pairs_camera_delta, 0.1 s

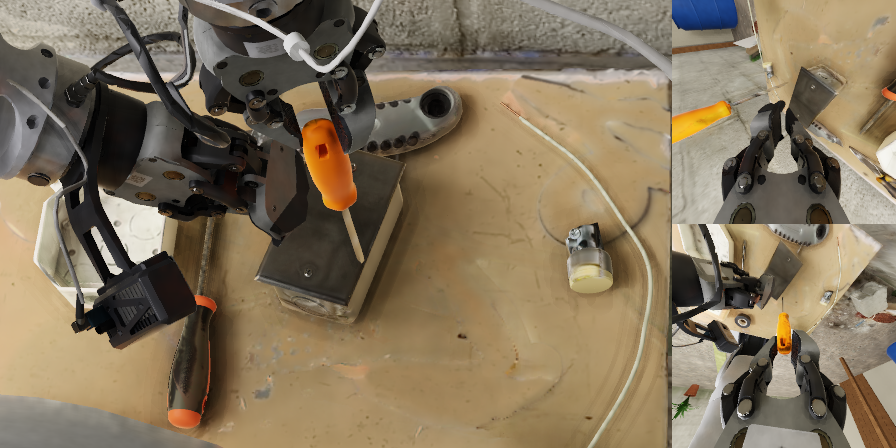R -11 -56 860, 19 44 88, 94 -35 -3, 19. L -30 -13 987, 85 29 44, -52 31 79, 0. Camera 979, -14 -42 -89

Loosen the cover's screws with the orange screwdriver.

R: position x=+3 y=-6 z=+2 rotation rx=-0.1 ry=-0.2 rz=-0.3 grip=-19 | L: position x=+3 y=-2 z=+6 rotation rx=-0.1 ry=+0.0 rz=+0.0 grip=+38
